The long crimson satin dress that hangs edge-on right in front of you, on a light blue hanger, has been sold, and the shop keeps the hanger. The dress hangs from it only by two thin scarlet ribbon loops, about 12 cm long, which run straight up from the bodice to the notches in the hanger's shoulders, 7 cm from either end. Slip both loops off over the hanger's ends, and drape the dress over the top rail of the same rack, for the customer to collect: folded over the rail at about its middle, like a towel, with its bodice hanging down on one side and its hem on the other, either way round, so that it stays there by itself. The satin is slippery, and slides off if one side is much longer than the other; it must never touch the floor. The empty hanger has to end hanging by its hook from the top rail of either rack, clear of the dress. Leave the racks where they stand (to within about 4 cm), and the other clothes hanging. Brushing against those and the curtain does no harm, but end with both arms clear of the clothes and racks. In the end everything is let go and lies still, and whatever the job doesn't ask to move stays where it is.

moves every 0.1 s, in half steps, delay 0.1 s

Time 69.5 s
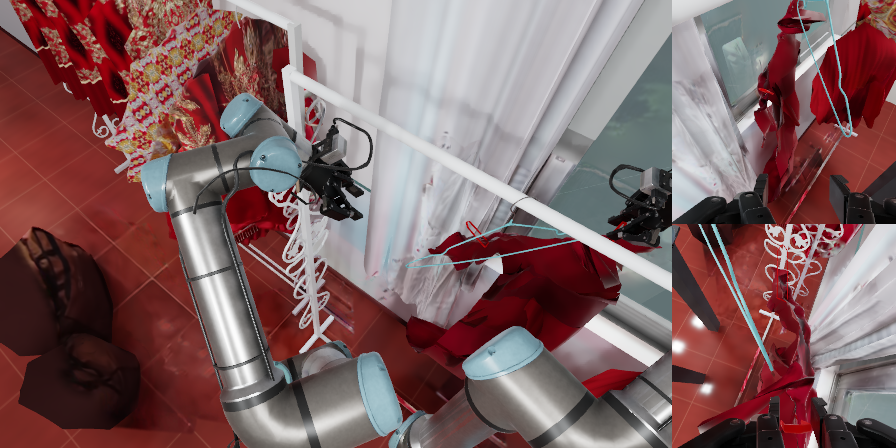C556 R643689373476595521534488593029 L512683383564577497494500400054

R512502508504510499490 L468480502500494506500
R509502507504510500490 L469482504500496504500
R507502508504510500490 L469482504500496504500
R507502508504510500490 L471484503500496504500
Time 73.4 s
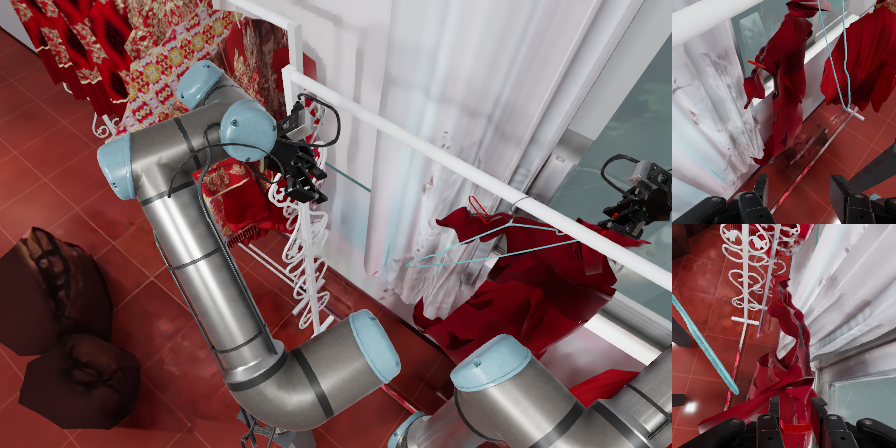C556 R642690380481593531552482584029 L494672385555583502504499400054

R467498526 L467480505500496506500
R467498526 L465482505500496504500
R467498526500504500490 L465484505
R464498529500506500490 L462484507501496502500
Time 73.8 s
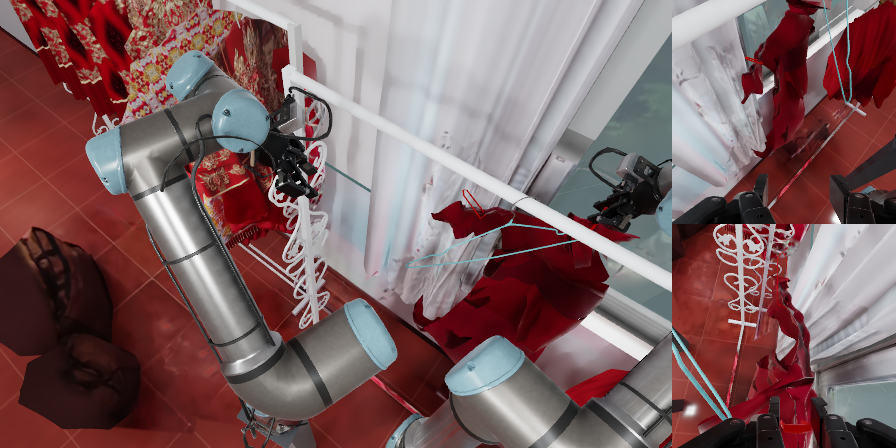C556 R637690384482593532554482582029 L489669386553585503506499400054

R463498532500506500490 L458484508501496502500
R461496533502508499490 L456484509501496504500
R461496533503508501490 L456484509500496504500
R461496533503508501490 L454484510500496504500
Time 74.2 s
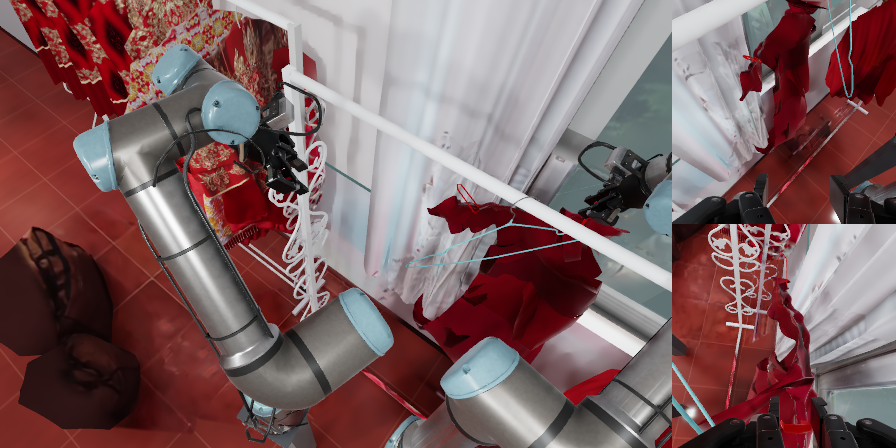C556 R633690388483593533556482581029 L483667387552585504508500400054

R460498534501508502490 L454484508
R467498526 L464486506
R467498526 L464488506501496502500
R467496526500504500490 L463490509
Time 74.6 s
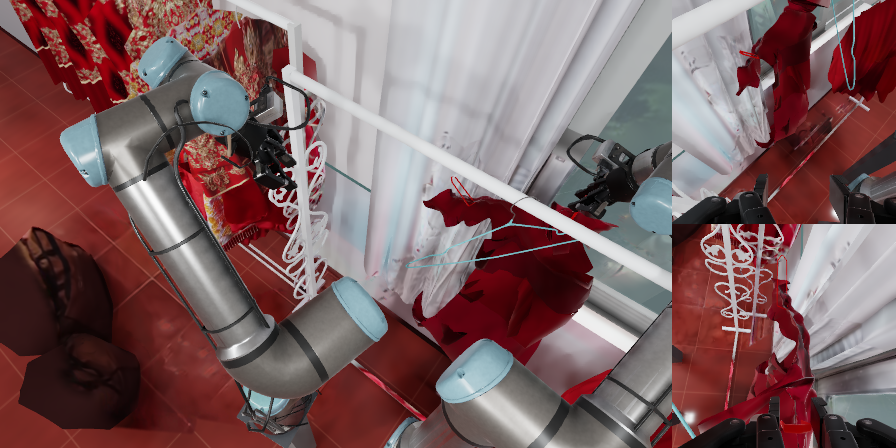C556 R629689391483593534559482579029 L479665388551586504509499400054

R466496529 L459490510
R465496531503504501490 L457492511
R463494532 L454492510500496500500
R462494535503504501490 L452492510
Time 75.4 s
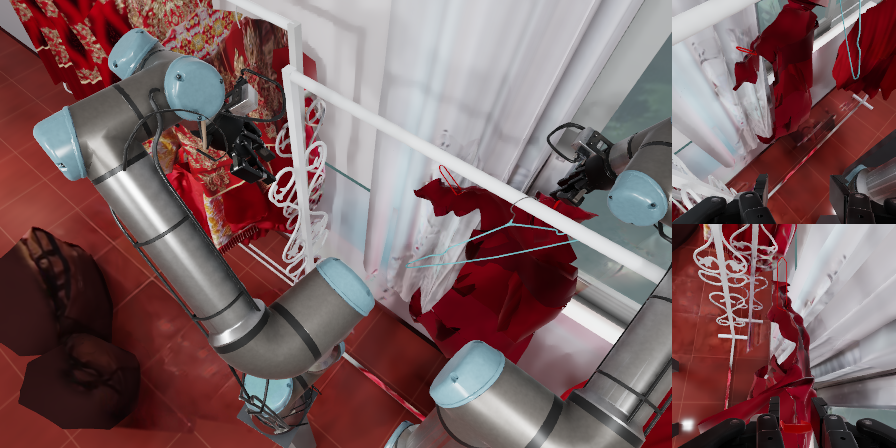C556 R621688397484592535562482577029 L468663390550586506512500401054

R469492525503502501490 L463494509
R466490527503502503490 L458494508500496500500
R463490530 L456494509
R461488531 L454494508
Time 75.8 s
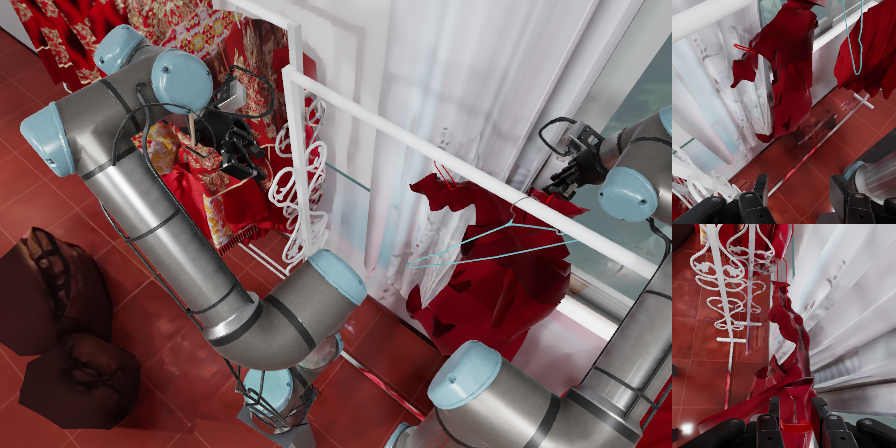C556 R617687400484592536563481576029 L464662391550586506512500401054

R461488531503500503490 L452492509
R461488531 L452492509501498502500
R461488531504500505490 L452492509
R469490525 L463494509
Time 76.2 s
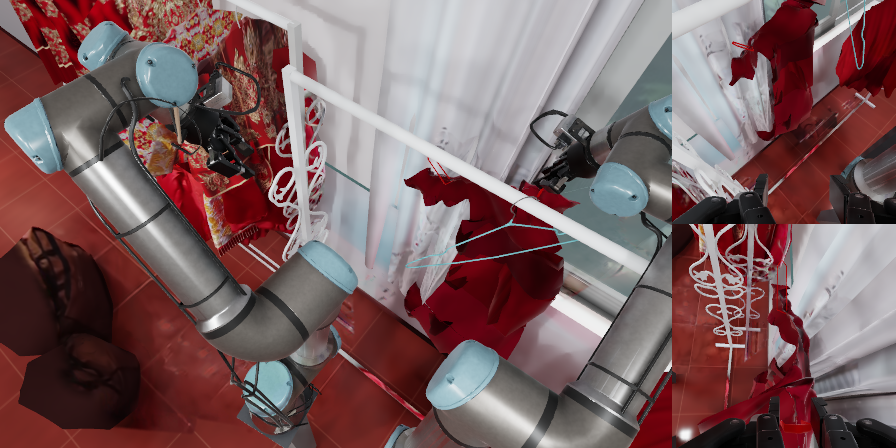C556 R612685404483591538563481575029 L458661392550586507513500401054

R469490525 L463498504500498500500
R469488525503500503490 L462502502
R466484527504500505490 L459504499499498496500
R464482528504498505490 L456506498500498496500
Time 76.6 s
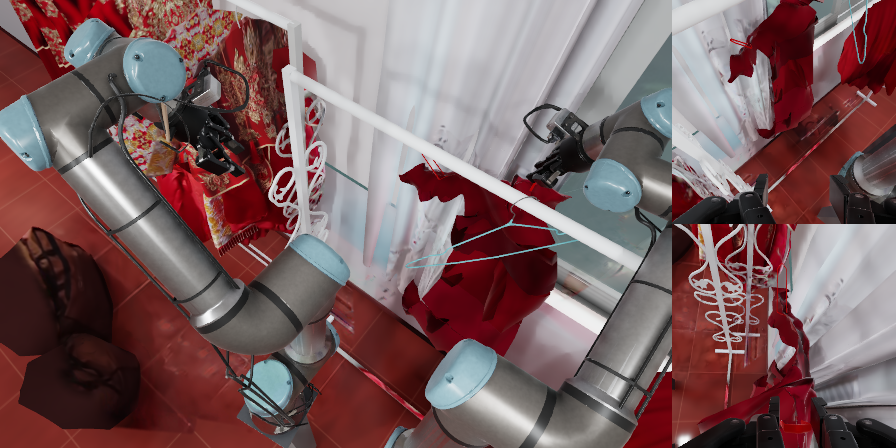C556 R609684407481590539564481575029 L453661393550587507514500401054

R462480528504498505490 L455506496
R459480527504498505490 L453508495500498496500
R459482527504498505490 L453508495500498496500
R462484524 L455506496
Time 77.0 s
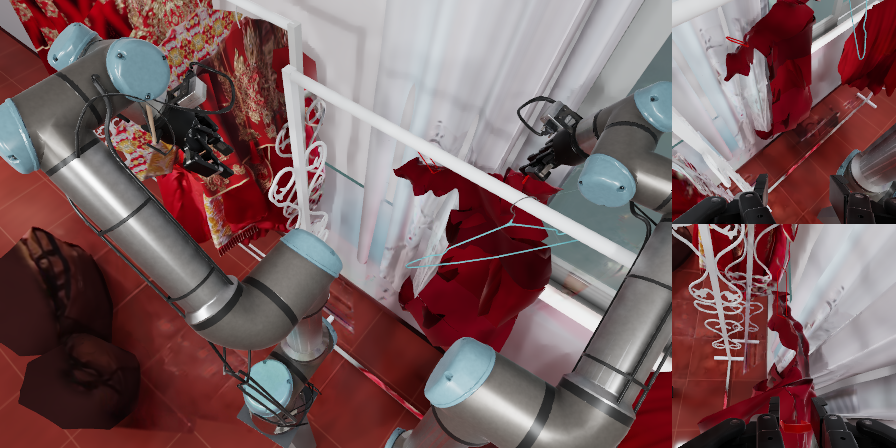C556 R604681410479589541564481575029 L448662393551586507515500401054

R466482522504498505490 L457508494502498495500
R467478520504498505490 L458512491501498493500
R469476519504498505490 L459514489501498493500
R470474516504498505490 L458518487501498493500
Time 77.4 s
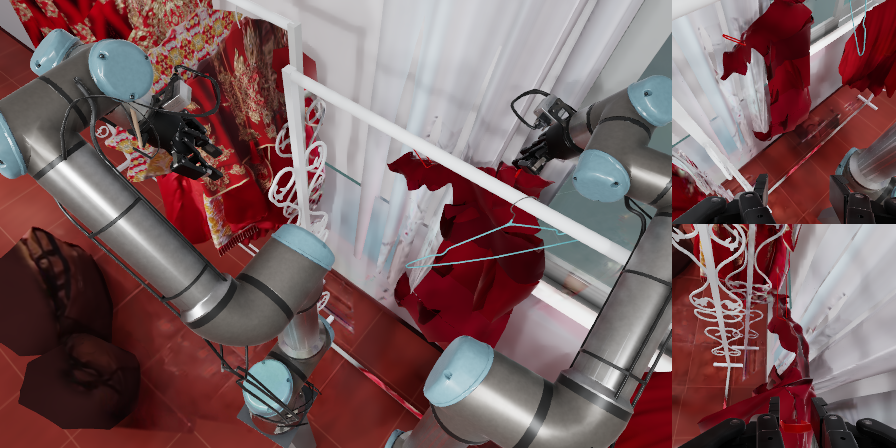C556 R600679412478588542564480575029 L443663392553585508516500401054

R470474516507498506490 L457518485501498493500
R470474516507498506490 L457518485501498493500
R470474516507498506490 L457518485501498491500
R470472516506498504490 L457518485501498491500
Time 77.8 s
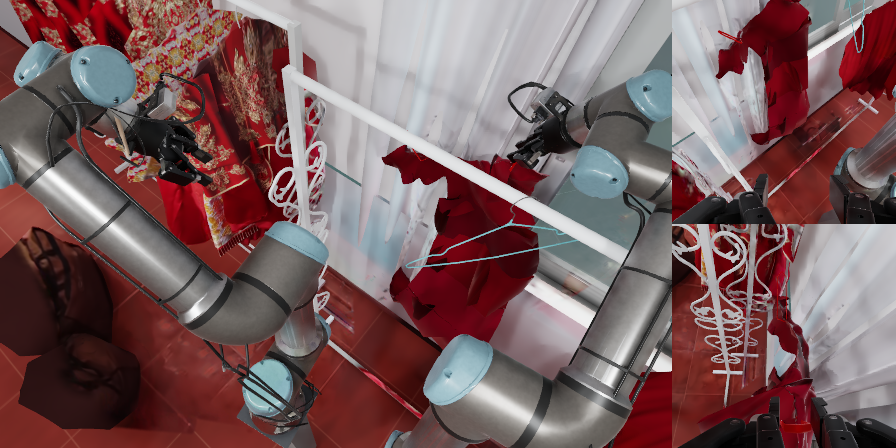C556 R597676414475586544563480575029 L437665390555583509517500401054

R477478513506498504490 L466516490501498493500
R478476511506498504490 L465516488501498493500
R480474510506498504490 L465516488501500493500
R480470508506496504490 L462516487501500493500
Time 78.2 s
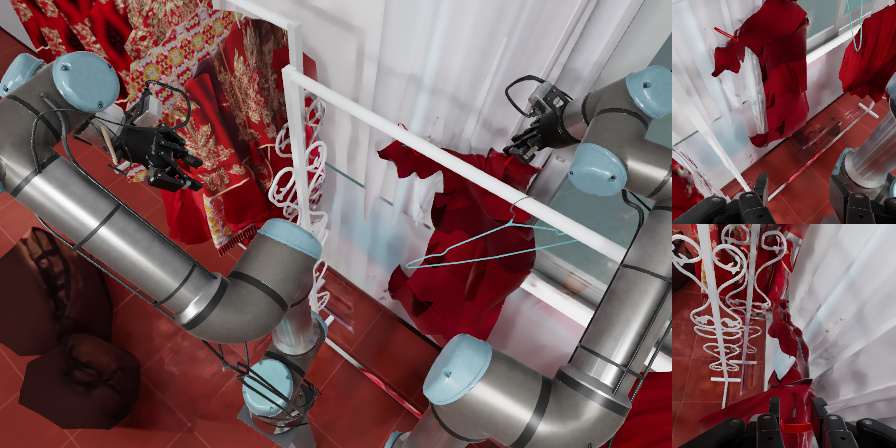C556 R594672416473584547563479575029 L432667388558581510517500402054

R480468508506496504490 L460518486501500493500
R479466506507496506490 L460518486501498493500
R479466506507496506490 L457518485501498491500
R479466506509496505490 L457520485501498491500
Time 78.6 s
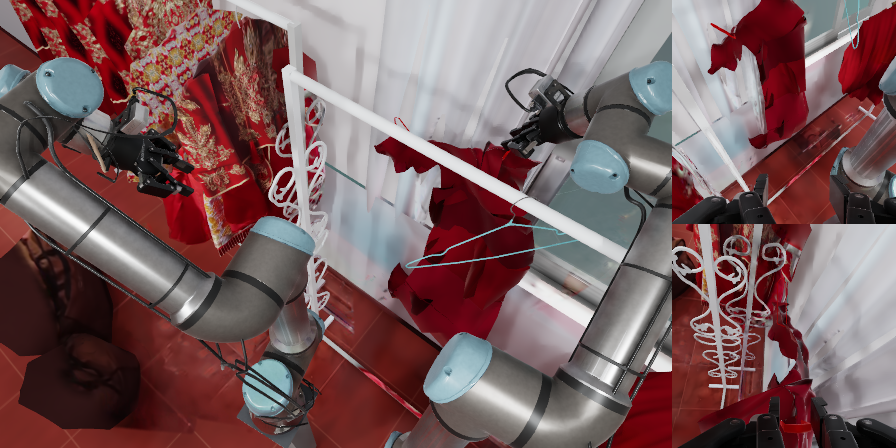C556 R592669416471583548563478575029 L428669387560580511517500402054

R479466506509498505490 L457520485501498491500
R485472506506498504490 L467516487501500493500
R484472504506498504490 L467516487501500493500
R484468504508498503490 L465516488501500493500
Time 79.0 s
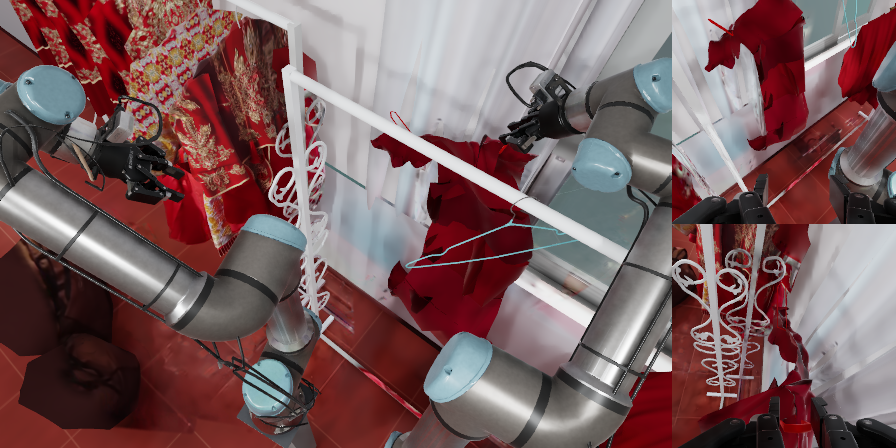C556 R590665417469581551562477575029 L423671385562578511518500402054

R483468505508498503490 L462516487501498493500
R482466503508498503490 L460518486501498493500
R482464503508496503490 L457518485501498493500
R480462504508496503490 L457518485501498493500
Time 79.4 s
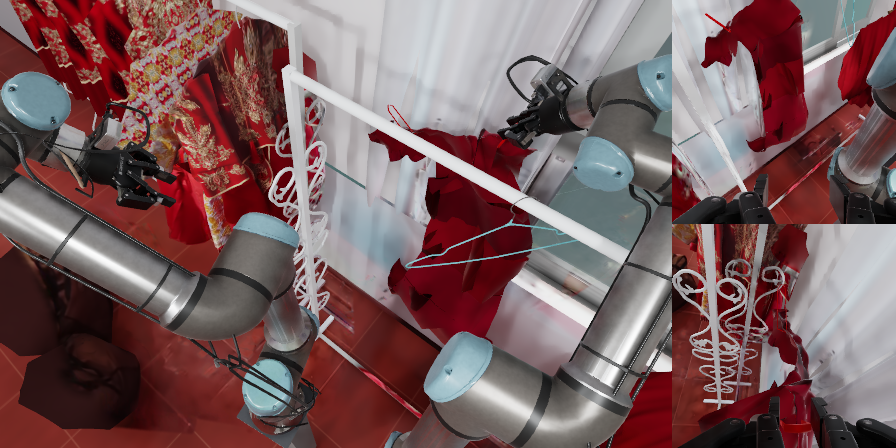C556 R588661417468579553562475574029 L419673384564576512518500402054

R480462504508496503490 L457520485501498491500
R480464504509496505490 L457520485501500491500
R484472504506498504490 L467516487501500493500
R484472502508498503490 L467516487501500493500
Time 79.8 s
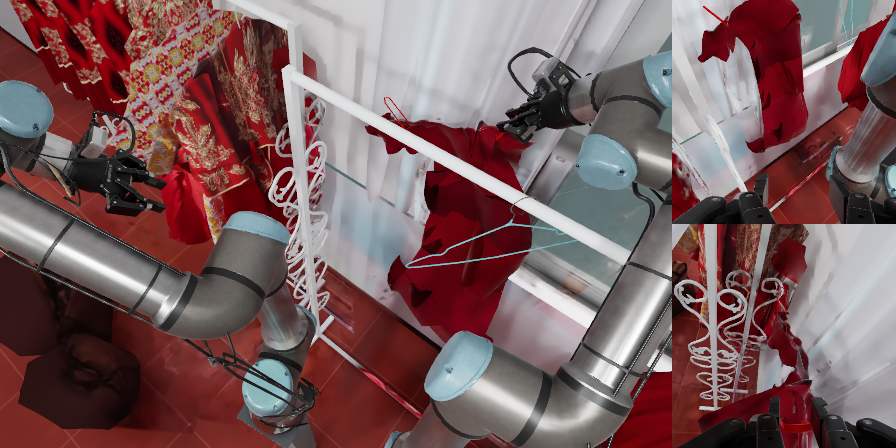C556 R586656417466576555561474574029 L414675382566574513519500402054

R484472502507498501490 L465516488501500493500
R481468501509498501490 L462516487501498493500
R480464499509498501490 L460518486501498493500
R478460498511496500490 L458518487501498493500
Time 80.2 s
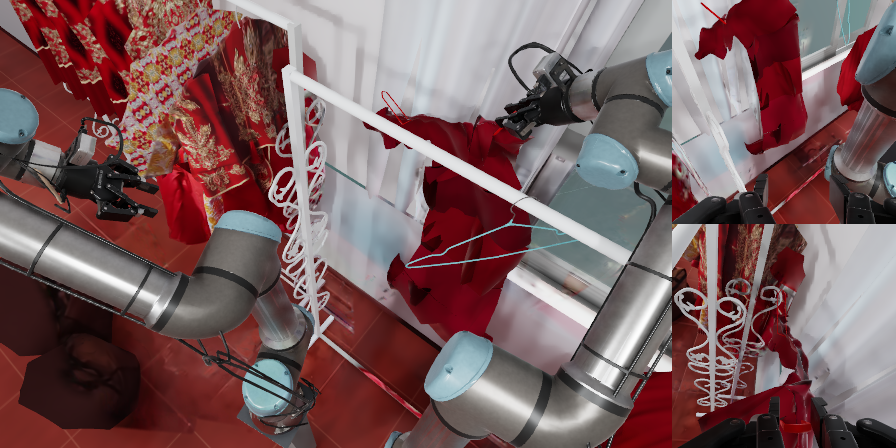C556 R584653418465574557561472574029 L410677380568572513519500402054

R478460498509496501490 L457518485501498493500
R476460499511496500490 L457520485501498491500
R476460499511496500490 L457518485503498490500
R480470499508498499490 L467514487501500493500
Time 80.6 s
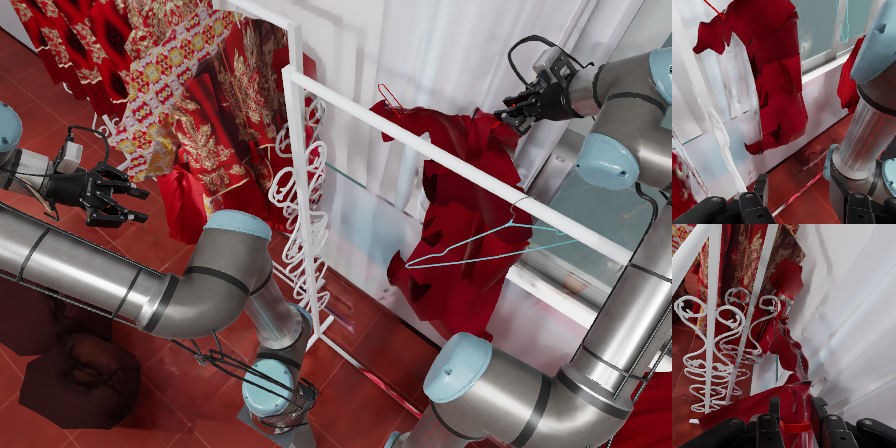C556 R582648417464572559560469574029 L405679378570569514520500402054

R480468497508498499490 L465514488501500493500
R480468497508498499490 L465516488501500493500
R479466496508498499490 L462516487501500493500
R477464496510498498490 L460518486501498493500
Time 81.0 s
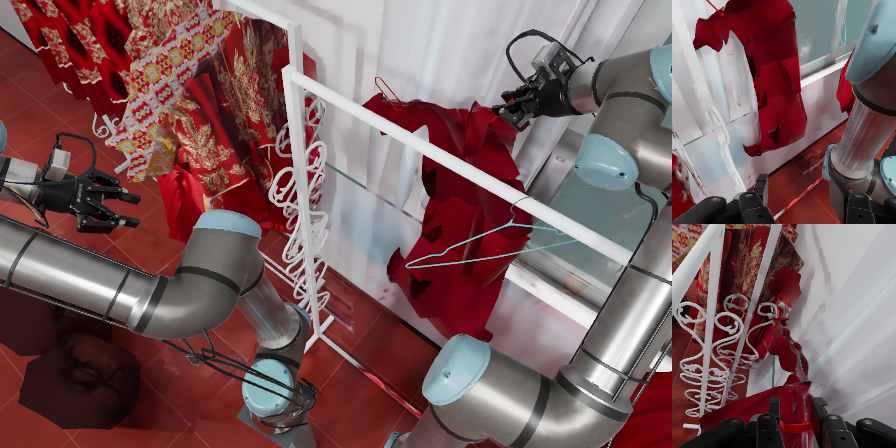C556 R580645417463570562560467573029 L400681377573567515520500402054

R477462496510498498490 L457518485501498493500
R475462497510498498490 L457518485501498493500
R474460495512498497490 L457518485501498493500
R474460495512498497490 L457518485501498493500
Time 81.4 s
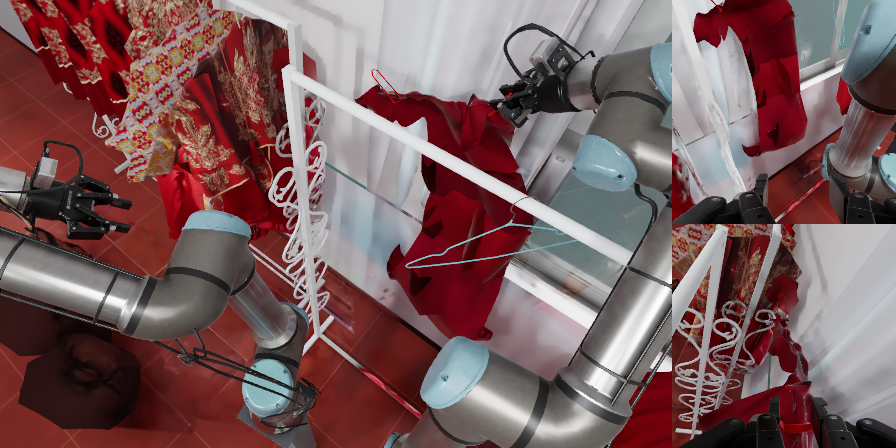C556 R577641417463568564559464572029 L395683375574565516521500402054

R479468496510498498490 L465516488501500493500
R479470496507498497490 L467514487501498493500
R480470497507498497490 L466514486501498493500
R479468496509498496490 L463514483501498493500
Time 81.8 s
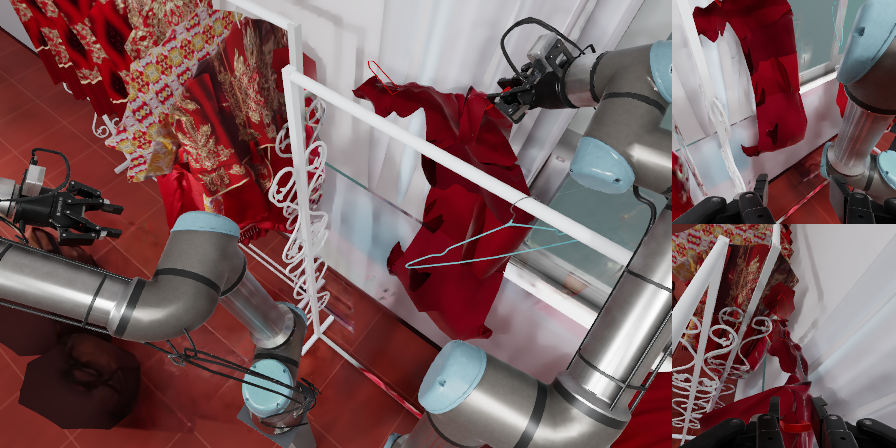C556 R575637416464565567558460571029 L391685373576563516521500402054

R477464496509498496490 L460514482501498493500
R476462494510498498490 L458514480501498493500
R476462494512496497490 L458514480503498492500
R475460493512496497490 L458516480503498492500
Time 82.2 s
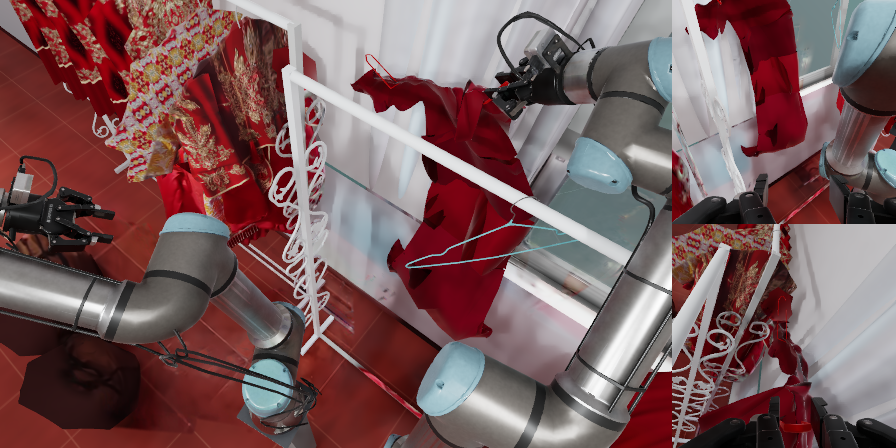C556 R572632416464563569557457570029 L386686371578560518522500403054

R474460493512496497490 L458516480503498490500
R474462493511498496490 L459514478503496490500
R473462492509498496490 L458512476501496491500
R475464491509498496490 L459510473501496493500
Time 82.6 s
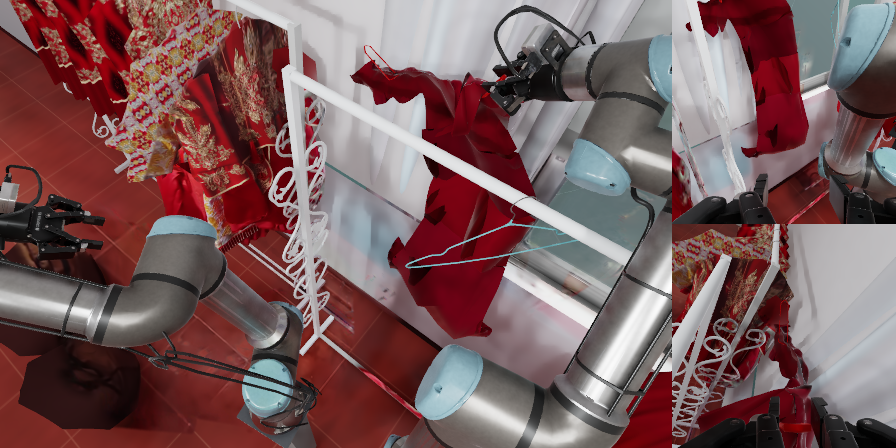C556 R570628415464560571556453569029 L381688369580557519523500403054

R474464489509498496490 L461508473501496493500
R474464489511498496490 L461508473503496492500
R474464489511498496490 L461508473503496492500
R474464489511498496490 L460508471503496492500
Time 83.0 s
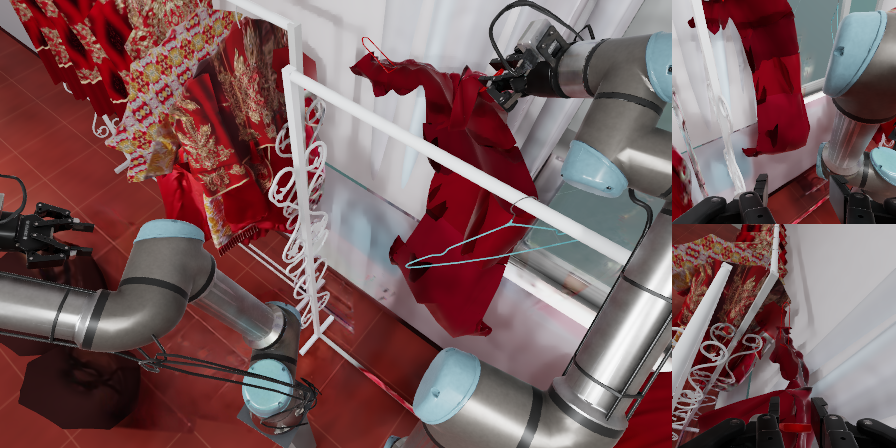C556 R567624414464558573555450567029 L377689365581555521525500403054

R474466489509498496490 L460508471503496490500
R479474491507498495490 L470506478501496493500
R479474491507498495490 L470506478501496493500
R478474489507498495490 L469506476501496493500
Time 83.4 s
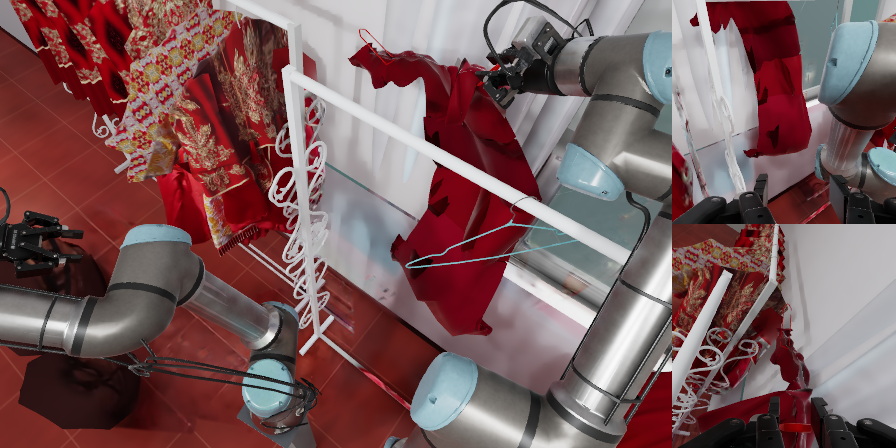C556 R565621413465556575553446565029 L372690362583552523526500404054

R475472486509498494490 L466506475501494493500
R474470484509498494490 L465506471503494492500
R474470483509498494490 L463506472503494492500
R474472484509496494490 L462506470503494492500
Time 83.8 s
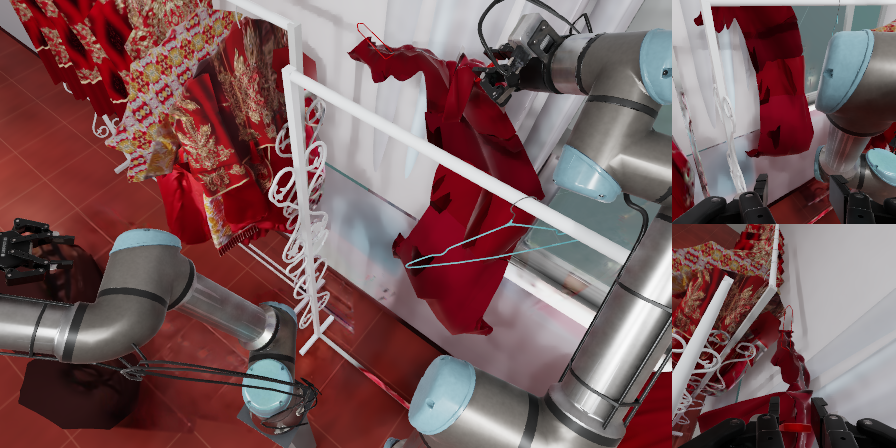C556 R562617411465554576552443564029 L368691359584549525528500404054

R474472484509496494490 L462506470503496492500
R472470483509496494490 L462506470503496492500
R478476487509498494490 L471506475501496493500
R477474486509498494490 L471506475501496493500
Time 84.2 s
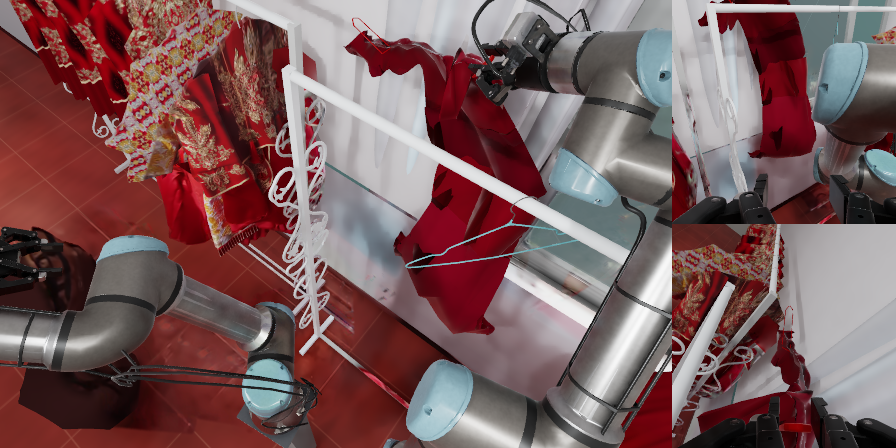C556 R559614409465553578550440563029 L364691355585546527530500405054

R476474484508498493490 L469506476501496493500
R476476484506498493490 L465506473501496493500
R474474483508498493490 L463506472501496493500
R473472481508498493490 L462506470503494492500
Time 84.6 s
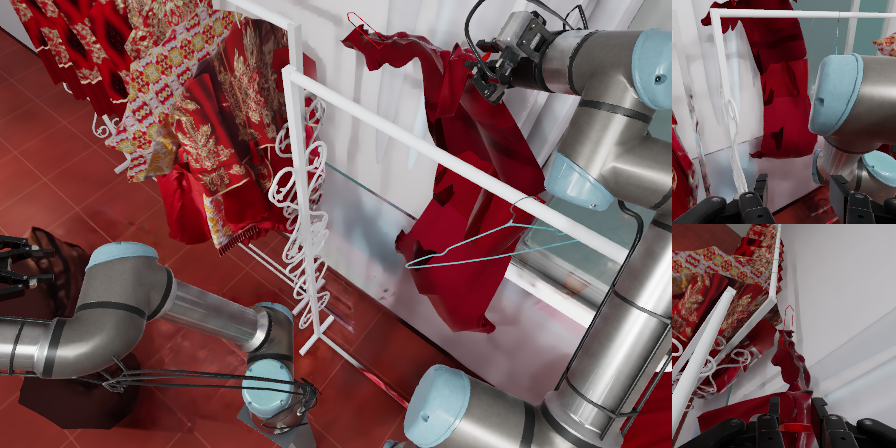C556 R557611408466551579548437561029 L360692352585543529532500405054

R473470481508498493490 L462506470503494492500
R472470479509498494490 L462506470503494492500
R472470479509498494490 L462506470503494492500
R478476483507498495490 L471504475501496493500
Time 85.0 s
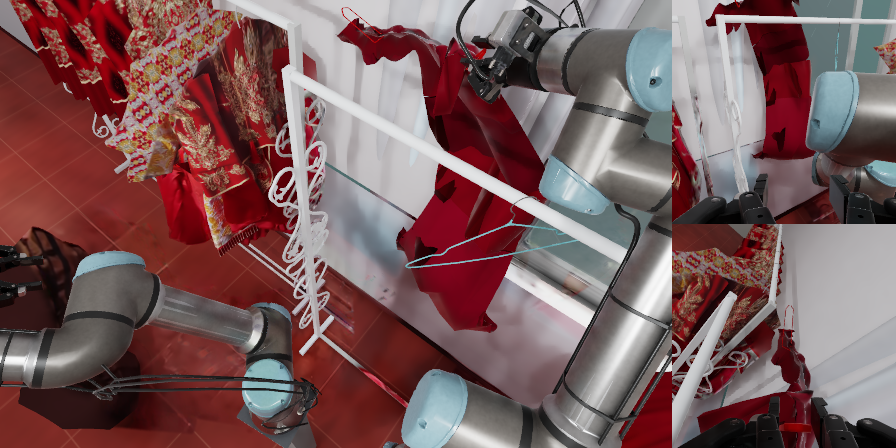C556 R554608405467550580545434560029 L356692349586540531534500406054

R475478482507498495490 L478504483
R475478480508498493490 L487502490
R471474477508496493490 L493502494
R470474473510496492490 L497502497
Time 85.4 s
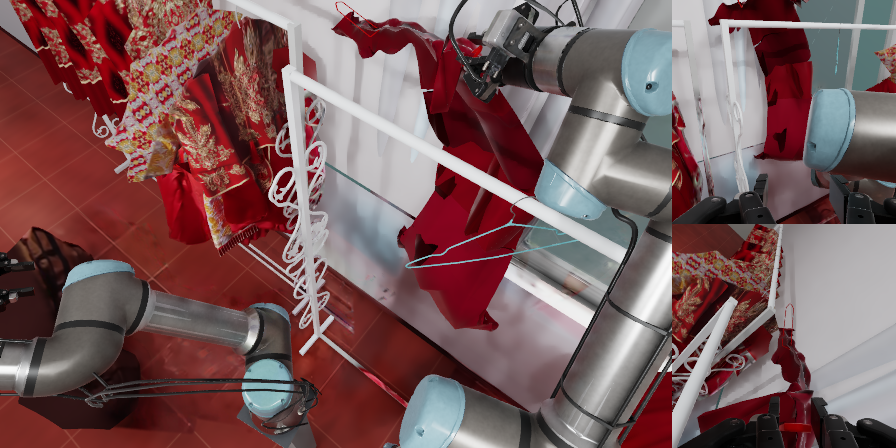C556 R551605403467548581544431558029 L353693346586538533535500406054

R468472474510496492490
R467472472510496492490
R468474474508496493490
R470476473508498493490
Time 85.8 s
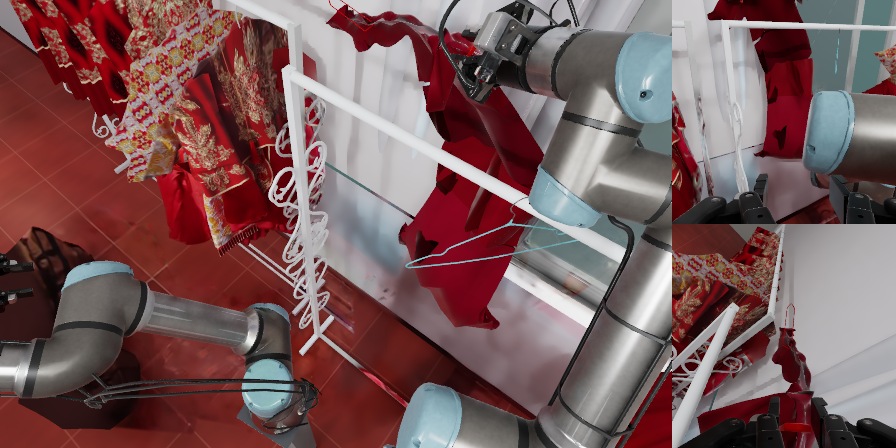C556 R548602400467546583541428556029 L352693346587538533535500406054

R469476471508498493490
R468474470508498493490
R468476470508496493490
R468476470508496493490
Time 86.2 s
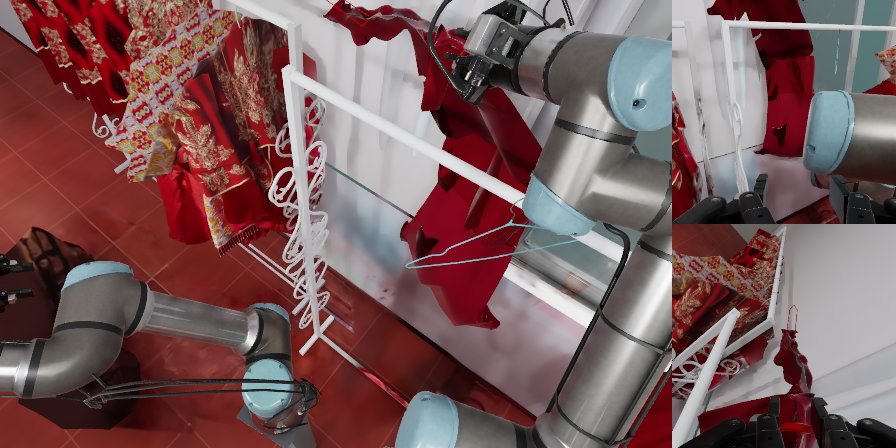C556 R544599396468544584538425554029 L352693346587538533535500406054

R466476468508496493490
R468478470508496493490
R468478470508496493490
R468480468508496493490
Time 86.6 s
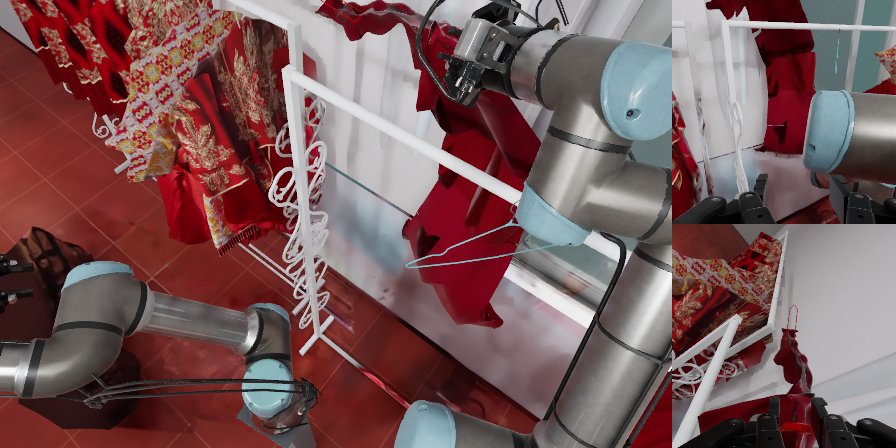C556 R540596393468543585535422552029 L352693346587538533535500406054

R468480468508496493490
R468480468508496493490
R467480466506496493490
R467480466506498493490
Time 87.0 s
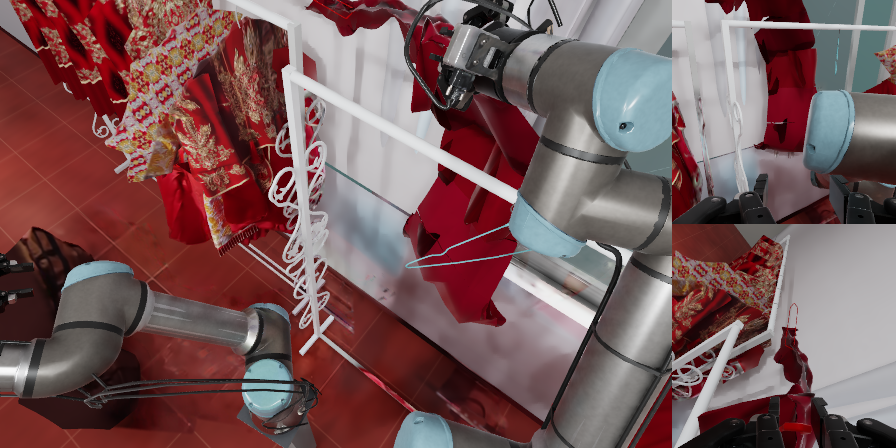C556 R537594389468541585532420550029 L352693346587538533535500406054

R468482468506498493490
R469480467506498493490
R469480465507496495490
R469482465507496495490
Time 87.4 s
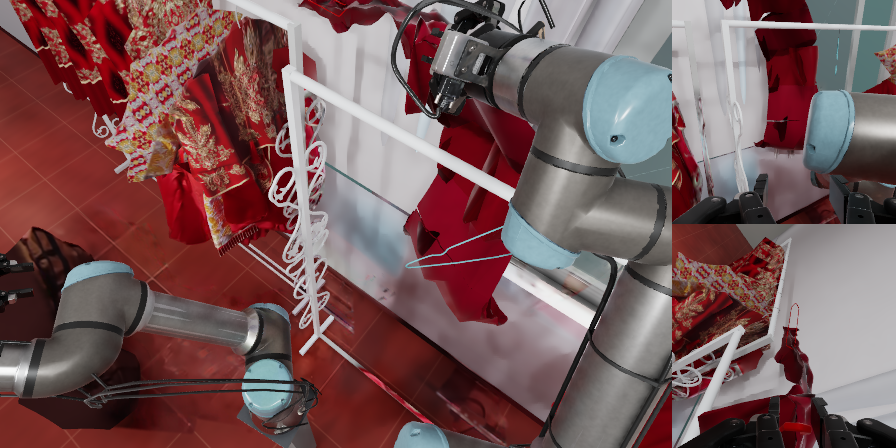C556 R533592385468540586529418549029 L352693346587538533535500406054

R468482463505496496490
R468484463505496496490
R468484463505498496490
R469484465505498496490
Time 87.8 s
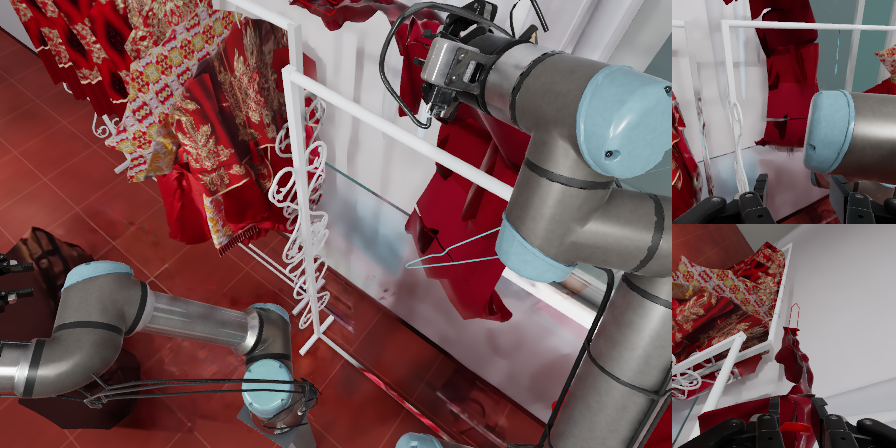C556 R529590381467538586527416547029 L352693346587538533535500406054

R469486465505498496490
R469486465505498496490
R469486465504496499490
R468486463504496499490
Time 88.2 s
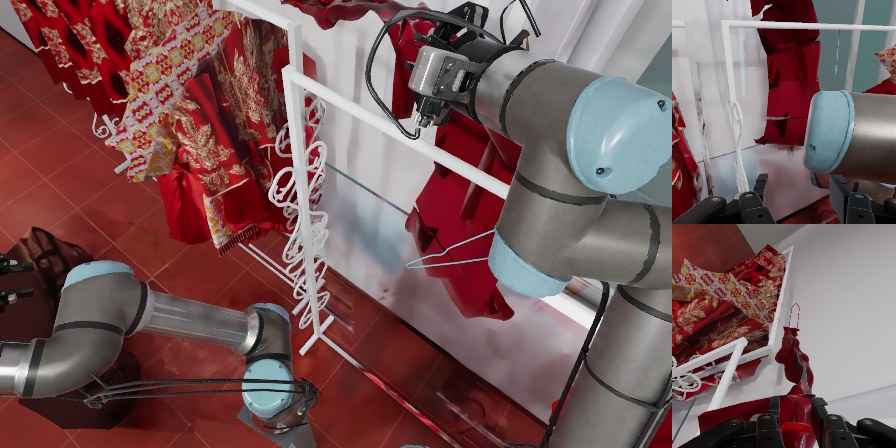C556 R525588376467537587525415546029 L352693346587538533535500406054

R468486463
R468486463504496499490
R469486467
R469486465506498498490
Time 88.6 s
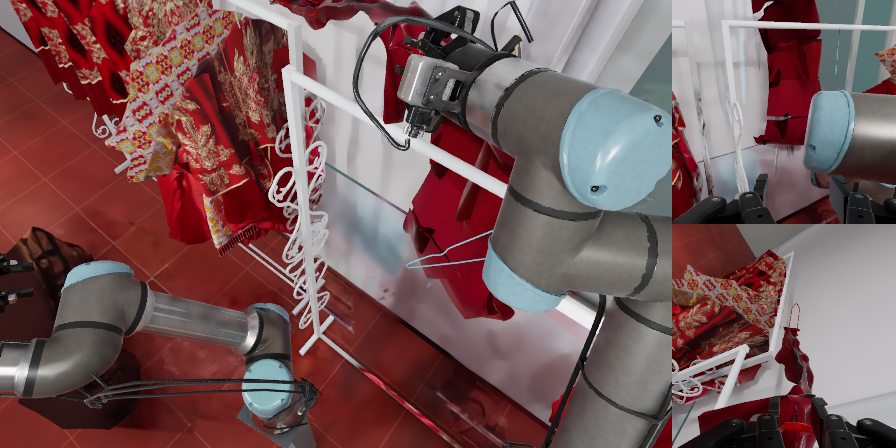C556 R522586372466536587524414545029 L352693346587538533535500406054

R469486465506498498490
R468486463506496498490
R468488463
R468488463
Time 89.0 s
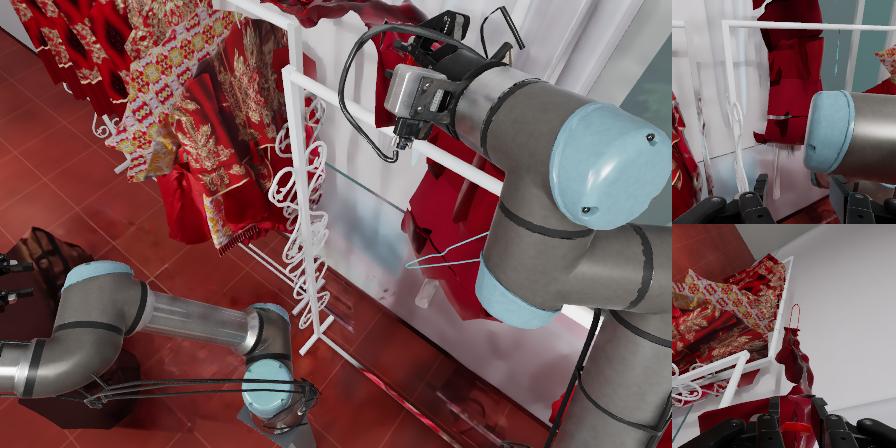C556 R518585368465535587523413544029 L352693346587538533535500406054

R469488465504496499490
R468486463
R468486463504496499490
R466486464504496499490
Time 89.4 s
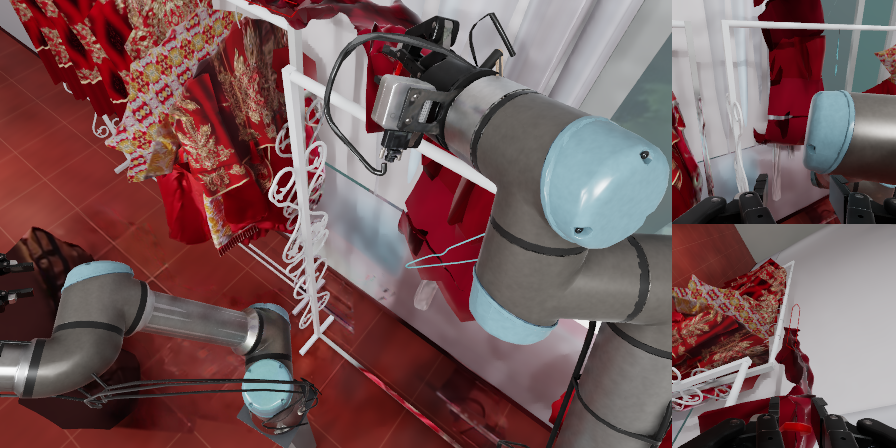C556 R515584364464534587522413543029 L352693346587538533535500406054

R465486462504496499490
R465486462504496499490
R473490470
R475490471504496500490
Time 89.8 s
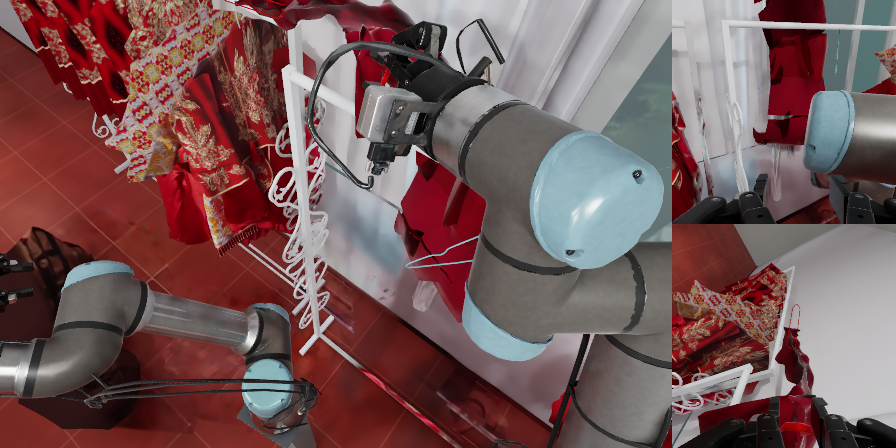C556 R511582360463533587521412543029 L352693346587538533535500406054

R475490471
R474490472
R474492474503496501490
R474492474
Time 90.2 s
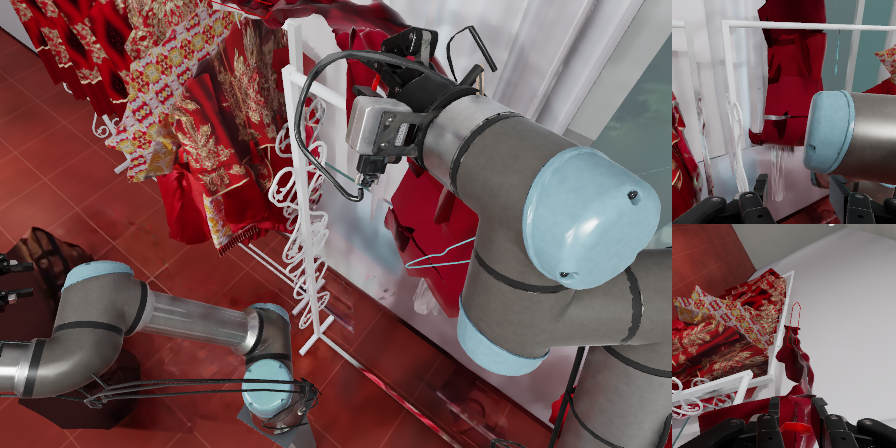C556 R508581356462532587520411542029 L352693346587538533535500406054

R477490475504496499490
R480492478
R482492481
R484492481
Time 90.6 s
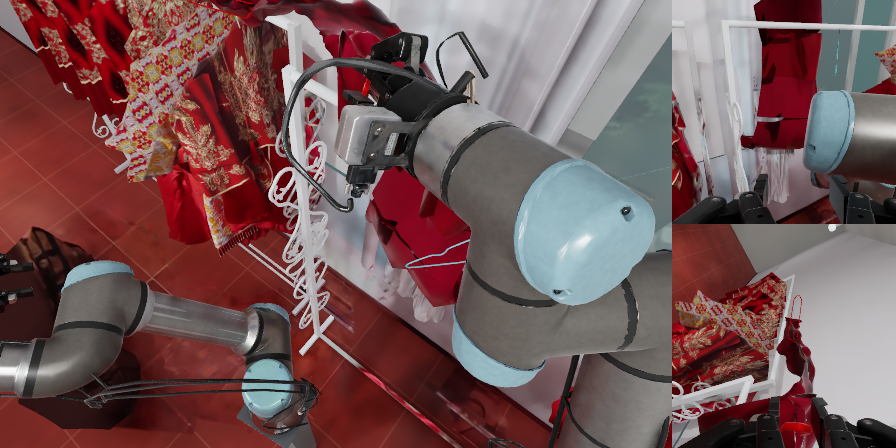C556 R505580354461531586520411541029 L352693346587538533535500406054

R484494483503498501490
R485494484
R487496488
R487496488
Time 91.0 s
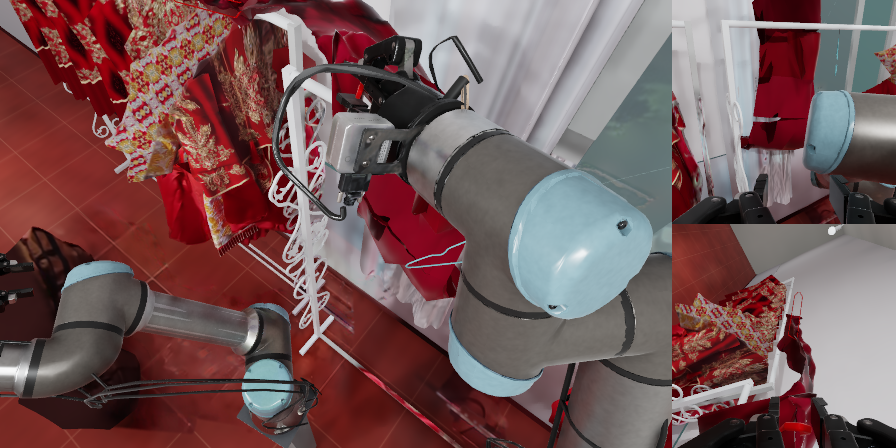C556 R503580351460531586519411541029 L352693346587538533535500406054

R489496489
R489496489502498499490
R490496491
R491496493
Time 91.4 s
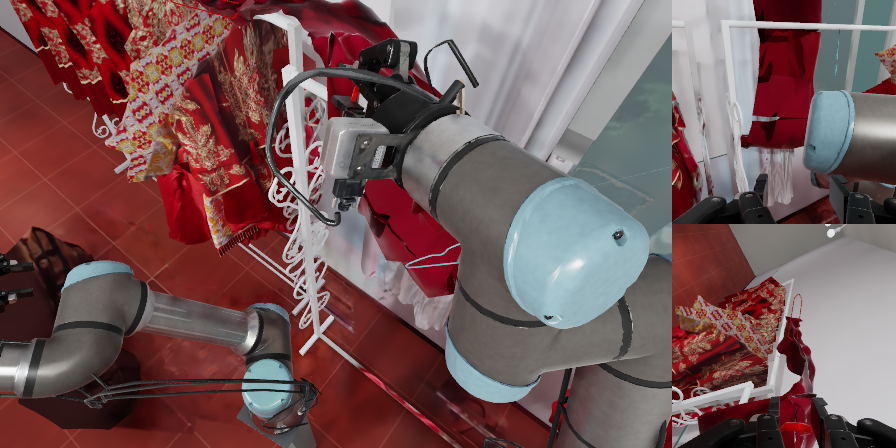C556 R502579350460530586519411540029 L352693346587538533535500406054

R493496492
R493496492
R493496494
R493498494
